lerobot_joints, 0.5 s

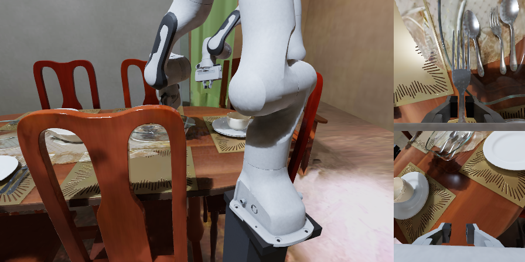R joints -42 8 0 -140 37 146 -29, 436 -266 160, -9 33 -94, 90 -38 -22, 22. L joints 22 17 -4 -134 -10 142 8, 412 214 120, -18 -4 -98, 25 -97 -1, 11. Camera -32 1017 465, 36 -84 -40, -92 -39 0
{"right_j1.pos": -42.0, "right_j2.pos": 8.1, "right_j3.pos": 0.4, "right_j4.pos": -140.3, "right_j5.pos": 36.6, "right_j6.pos": 145.6, "right_j7.pos": -28.9, "right_grip.pos": 28, "left_j1.pos": 21.5, "left_j2.pos": 16.6, "left_j3.pos": -4.0, "left_j4.pos": -133.8, "left_j5.pos": -9.9, "left_j6.pos": 141.9, "left_j7.pos": 7.8, "left_grip.pos": 14}

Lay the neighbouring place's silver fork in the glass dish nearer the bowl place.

{"right_j1.pos": -42.0, "right_j2.pos": 8.1, "right_j3.pos": 0.4, "right_j4.pos": -140.3, "right_j5.pos": 36.6, "right_j6.pos": 145.6, "right_j7.pos": -28.9, "right_grip.pos": 30, "left_j1.pos": 19.5, "left_j2.pos": 34.9, "left_j3.pos": -0.5, "left_j4.pos": -110.6, "left_j5.pos": -10.5, "left_j6.pos": 140.8, "left_j7.pos": -6.3, "left_grip.pos": 0}
